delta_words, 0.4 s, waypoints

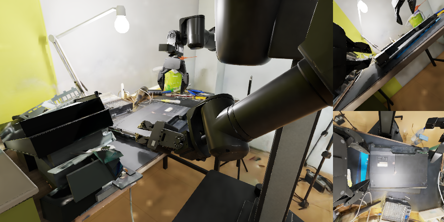R 25 260 875, -10 98 -18, -89 0 46, 92. L -93 302 573, -60 25 76, -33 79 -52, 15. Camera 361, 0 37 93, 100 0 0

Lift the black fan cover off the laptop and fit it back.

R right 0 tipaway 0 L right 3 down 14 away 6 tipaway 0 close 1
